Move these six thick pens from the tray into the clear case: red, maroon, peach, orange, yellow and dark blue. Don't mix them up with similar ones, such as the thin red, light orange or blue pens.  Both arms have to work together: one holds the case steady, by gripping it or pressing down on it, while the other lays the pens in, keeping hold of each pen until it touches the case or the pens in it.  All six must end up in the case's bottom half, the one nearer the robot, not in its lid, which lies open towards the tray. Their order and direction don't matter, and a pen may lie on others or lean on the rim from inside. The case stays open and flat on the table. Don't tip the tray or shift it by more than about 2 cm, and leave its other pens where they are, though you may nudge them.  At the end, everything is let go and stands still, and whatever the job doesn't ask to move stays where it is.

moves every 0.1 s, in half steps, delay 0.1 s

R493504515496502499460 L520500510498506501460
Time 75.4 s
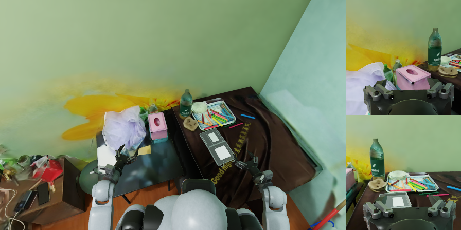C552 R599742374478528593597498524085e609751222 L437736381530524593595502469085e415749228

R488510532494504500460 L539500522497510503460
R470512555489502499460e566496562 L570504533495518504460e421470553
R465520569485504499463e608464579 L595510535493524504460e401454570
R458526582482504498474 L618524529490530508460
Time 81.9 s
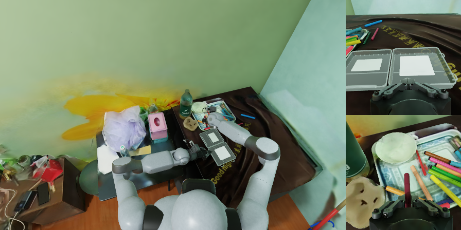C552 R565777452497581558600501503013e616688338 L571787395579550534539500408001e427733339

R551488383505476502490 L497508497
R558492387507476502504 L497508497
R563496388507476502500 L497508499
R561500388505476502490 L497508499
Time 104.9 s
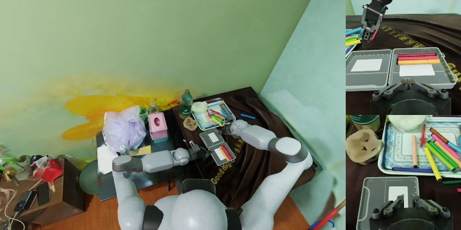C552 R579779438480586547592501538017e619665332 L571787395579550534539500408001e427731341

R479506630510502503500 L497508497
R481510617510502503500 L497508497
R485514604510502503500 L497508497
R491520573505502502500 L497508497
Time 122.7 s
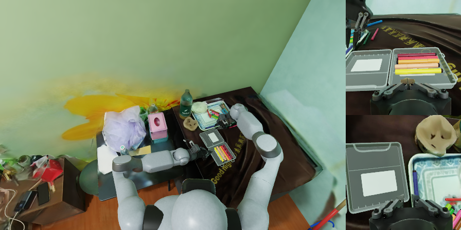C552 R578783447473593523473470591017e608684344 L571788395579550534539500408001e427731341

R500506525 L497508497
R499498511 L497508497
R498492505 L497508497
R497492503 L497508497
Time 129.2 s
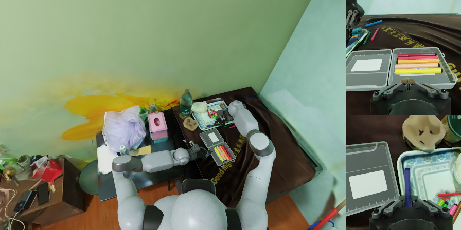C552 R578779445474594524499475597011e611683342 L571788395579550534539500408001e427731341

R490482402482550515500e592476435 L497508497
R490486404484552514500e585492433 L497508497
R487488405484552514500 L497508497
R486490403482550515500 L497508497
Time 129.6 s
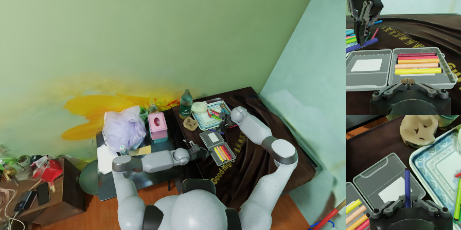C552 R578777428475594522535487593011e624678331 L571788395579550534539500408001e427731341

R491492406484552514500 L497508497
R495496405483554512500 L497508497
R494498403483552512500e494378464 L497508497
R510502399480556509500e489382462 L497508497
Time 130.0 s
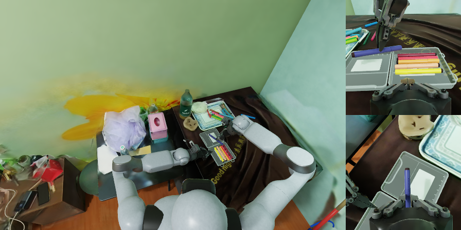C552 R574776411472593522567503574011e632671320 L571788395579550534539500408001e427731341

R516514393477560508500e503422454 L497508497
R512522394480556509500 L497508497
R505540416486536507500 L497508497
R499554437491518505500e505496490 L497508497
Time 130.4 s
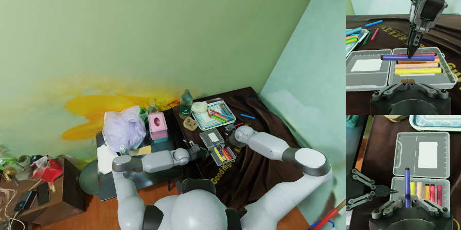C552 R577780393474594520589516542011e633660314 L571788395579550534539500408001e427731341

R497552465496508501500e484488516 L497508497
R504544482 L497508497
R503532497 L497508497
R505530496e475488526 L497508497
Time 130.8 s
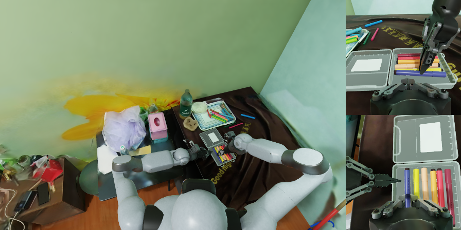C552 R576789389473594519590518539011e632659315 L571788395579550534539500408001e427731341

R504518499e477482520 L497508497
R508508497 L497508497
R507506496 L497508497
R507506496 L497508497
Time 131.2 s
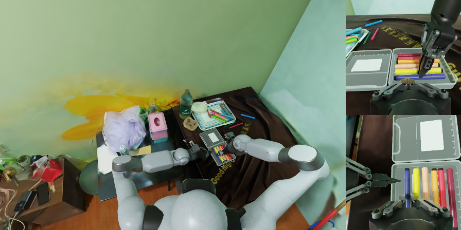C552 R576790389473594520590518539011e630658318 L571788395579550534539500408001e427731341

R507506496 L497508497
R507506496 L497508497
R507506496 L497508497
R507506496 L497508497
R507504496499500498514 L497508497
R507502496499500498506 L497508497
R505490496e480472505 L497508497
R503478497e475460502 L497508497
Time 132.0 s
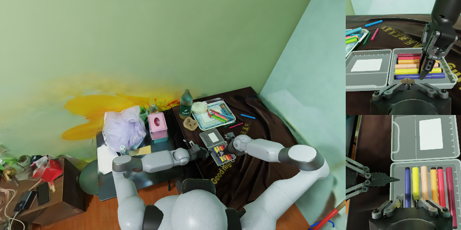C552 R576790389473594519590518539018e629656317 L571788395579550534539500408001e427731341

R504460501 L497508497
R506450500 L497508497
R510440505e484452478 L495492498
R519436506e478446478 L495474498
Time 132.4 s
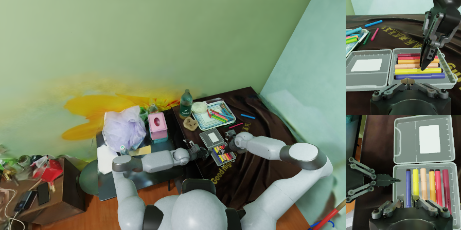C552 R577781389473594519590518539017e626649315 L571787394579551534539500408001e426730341

R527442510 L480446492
R527450512 L470422487
R522464509e475464494 L468432486
R520474508e465460502 L473452484
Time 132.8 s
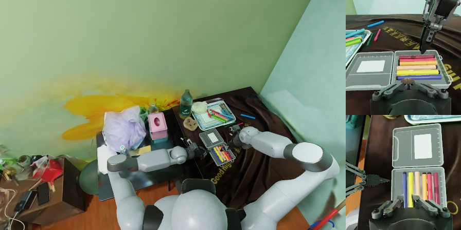C552 R581770391473594519590518540017e622641312 L563778392578552534540500408001e420726339

R516488503 L487474487
R510496503 L501482496
L506486500
L504488501
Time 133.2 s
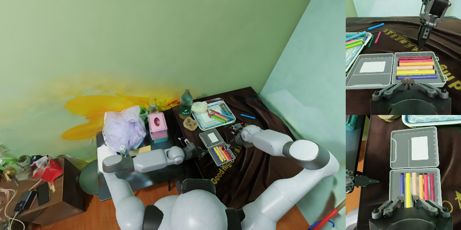C552 R582770391474595519590517539017e619638312 L562777391579552534540500408001e417725338

L504488501
L504488501
L505488502
L505488502
L504492501
L504494501
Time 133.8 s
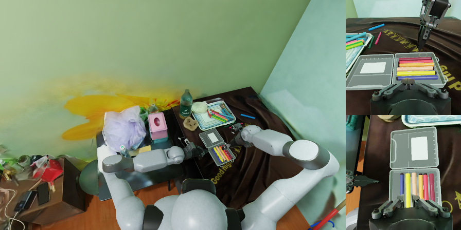C552 R582769391474594519590517539017e619638312 L562776391579552534539500408001e417725338

L504494501
L504494499
L503494501
L503494501
L503494501
L503494501
L503494501
L502496499
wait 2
R500500500500500500533 L502500499500500500540
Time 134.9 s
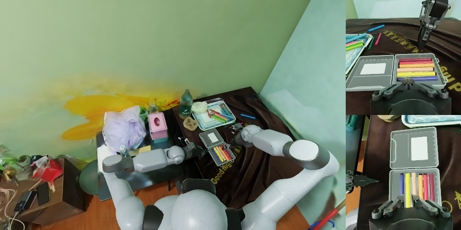C552 R582769391474594519590517539022e619638312 L562775391579551534539500408007e417725338

R500500500500500500533 L502500499500500500540
R500500500500500500524 L502500499500500500537
R500500500500500500507 L500500500500500500518
L500500500500500500508
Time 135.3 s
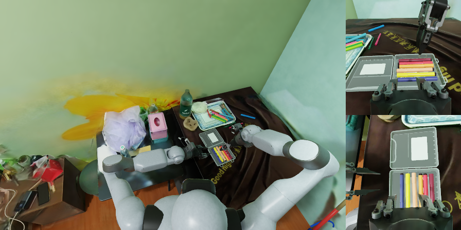C552 R582769391474594519590517539050e619638312 L562775391579551534539500408048e417725338

hold
hold
hold
hold
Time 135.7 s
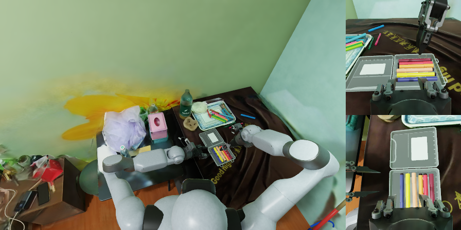C552 R582769391474594519590517539050e619638312 L562775391579551534539500408050e418725338

hold
hold
hold
hold
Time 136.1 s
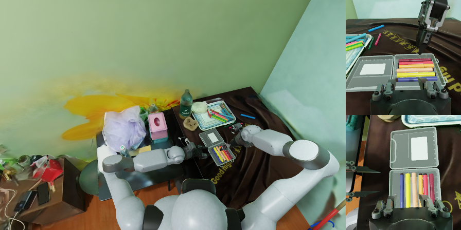C552 R582769391474594519590517539050e619638312 L562775391579551534539500408050e418725338

hold
hold
hold
hold
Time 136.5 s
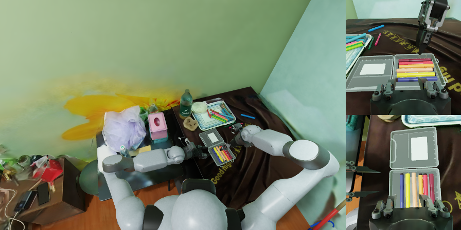C552 R582769391474594519590517539050e619638312 L562775391579551534539500408050e418725338

hold
hold
hold
hold
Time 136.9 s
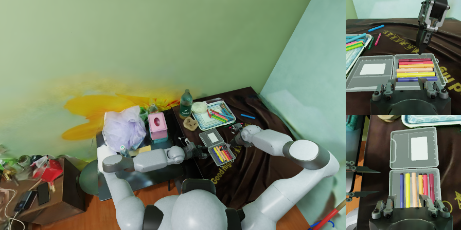C552 R582769391474594519590517539050e619638312 L562775391579551534539500408050e418725338

done
